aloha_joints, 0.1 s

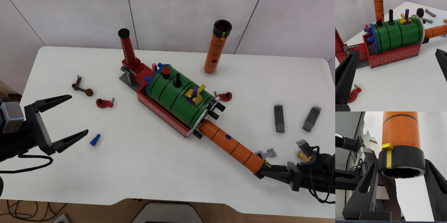R joints -24 138 -42 33 70 -68, 245 -268 83, 21 94 -26, 42 -33 -85, 54. L joints 10 96 -24 -55 -65 16, 320 230 275, 55 -82 -14, -83 -56 0, 97. Camera 146 11 729, 39 1 -92, 4 -100 0
[0.168, 1.678, -0.410, -0.957, -1.129, 0.271, 0.99, -0.420, 2.414, -0.735, 0.573, 1.228, -1.185, 0.55]

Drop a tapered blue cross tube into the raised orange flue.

[0.168, 1.678, -0.410, -0.957, -1.129, 0.271, 1.00, -0.387, 2.401, -0.732, 0.516, 1.245, -1.112, 0.13]
